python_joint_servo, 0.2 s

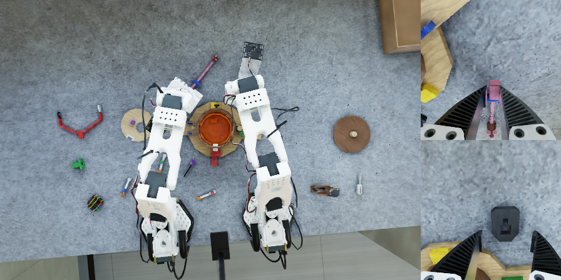R joints -8 35 -25 80 -109, 246 -86 24, 0 -2 -100, -22 -97 2, 39. L joints 14 27 -11 57 65, 278 46 29, 28 -9 -96, 66 74 12, 9. Camera 156 -9 696, 1 1 -100, -10 -100 -1
right.servo_j([-0.140, 0.608, -0.436, 1.404, -1.902])
right.gripper.move(0.039)
left.servo_j([0.248, 0.476, -0.197, 0.995, 1.133])
left.gripper.move(0.009)

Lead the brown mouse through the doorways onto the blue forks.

right.gripper.move(0.040)
left.servo_j([0.185, 0.299, 0.076, 0.908, 1.131])
left.gripper.move(0.000)
